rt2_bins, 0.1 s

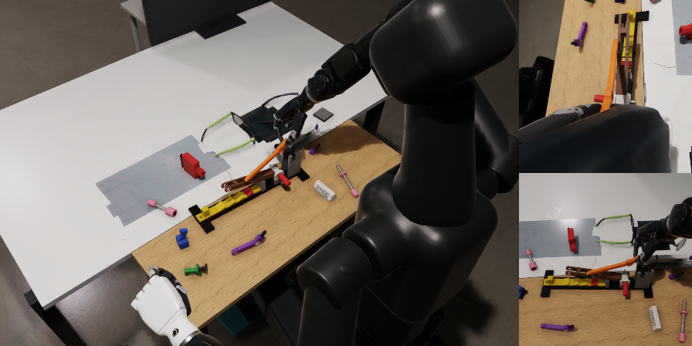R 461 -53 141, -28 55 -79, 96 12 -26, 9, tips -30 92 168, -32 128 174, -33 99 117, -52 101 114, -69 103 109. L 277 396 163, 78 -40 -49, 63 45 64, 15, tips -7 92 172, -7 131 183, 6 98 122, 25 101 123, 44 103 122. Camera -267 552 1054, 55 -39 -74, -58 -81 0

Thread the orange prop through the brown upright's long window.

0 128 128 128 128 128 128 255 128 128 128 128 128 128 128 128 128 128 128 128 128 128 128 128 128 128 128 128 128 255 128 128 128 128 128 128 128 128 128 128 128 128 128 128 128
